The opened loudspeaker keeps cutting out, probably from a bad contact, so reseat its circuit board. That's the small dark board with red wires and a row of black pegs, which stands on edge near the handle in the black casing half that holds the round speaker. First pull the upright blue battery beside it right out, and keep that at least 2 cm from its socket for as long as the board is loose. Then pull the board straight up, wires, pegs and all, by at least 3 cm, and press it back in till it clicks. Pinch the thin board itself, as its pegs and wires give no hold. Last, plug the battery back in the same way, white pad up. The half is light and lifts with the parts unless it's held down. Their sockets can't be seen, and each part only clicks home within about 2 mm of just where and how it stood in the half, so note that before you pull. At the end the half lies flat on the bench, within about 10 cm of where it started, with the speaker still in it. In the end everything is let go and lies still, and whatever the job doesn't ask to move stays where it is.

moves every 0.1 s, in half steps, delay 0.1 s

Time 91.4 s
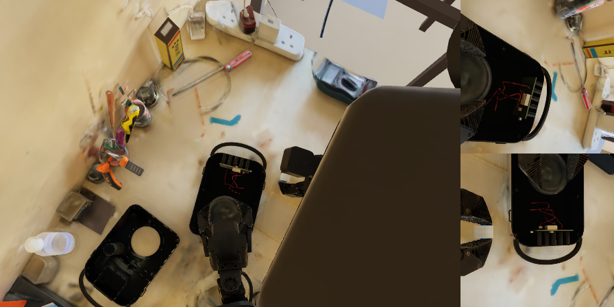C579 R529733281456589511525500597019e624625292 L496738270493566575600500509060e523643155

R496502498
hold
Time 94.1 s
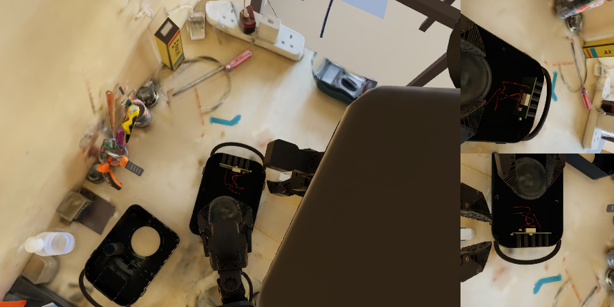C579 R517724283457590511524500597023e618631292 L496738270493566575600500509060e523643155

R431512521502502503492
R465524512501500502495
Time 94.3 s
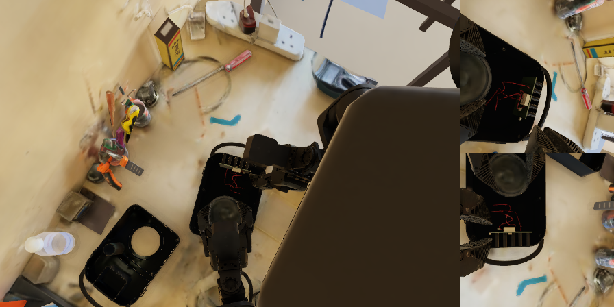C579 R511725285456589512525500597019e613635291 L496738270493566575600500509060e523643155

R488532503
R500522500
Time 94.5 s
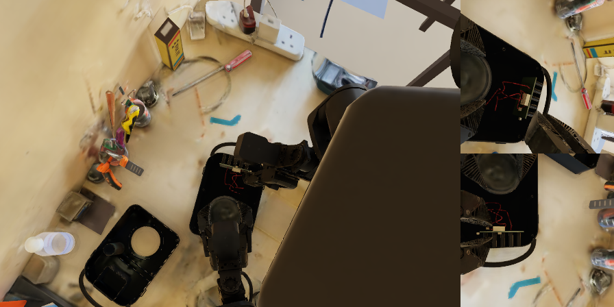C579 R508728286456589511525500597016e611637291 L496738270493566575600500509060e523643155

R502508499
hold
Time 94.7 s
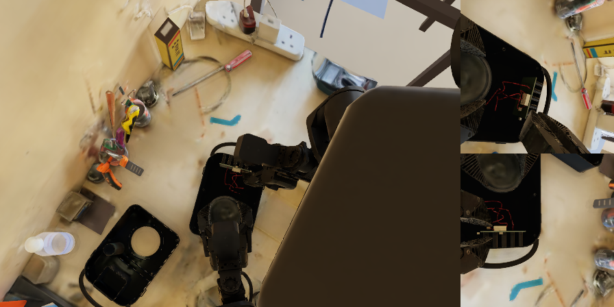C579 R508729286456589511525500597016e610637292 L496738270493566575600500509060e523643155

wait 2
R500516500
R500532500
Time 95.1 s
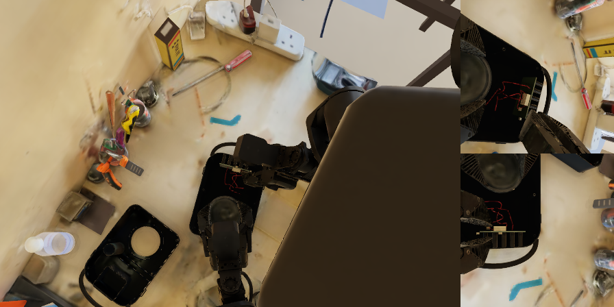C579 R508730286456589512525500597016e610637292 L496738270493566575600500509060e523643155

R502530499
R502522499
